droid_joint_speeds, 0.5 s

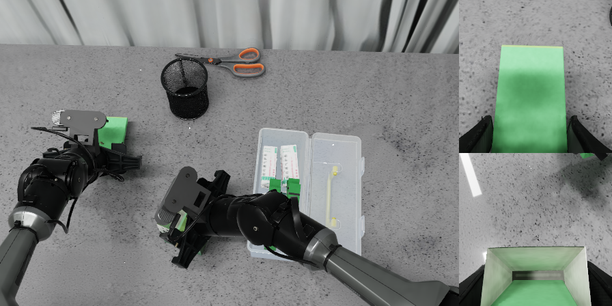R joints 47 104 -80 31 31 -43, 273 125 73, 23 67 -70, 94 -35 -3, 67. L joints -5 89 -59 0 27 -5, 409 275 52, 66 -1 -75, -2 -100 0, 55. Camera 3 5 859, 45 4 -89, 4 -100 -2

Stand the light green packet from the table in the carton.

[0.00, 0.00, 0.00, -0.02, 0.00, 0.03, 0.24, 0.00, -0.05, -0.09, 0.00, 0.13, 0.00, 0.51]
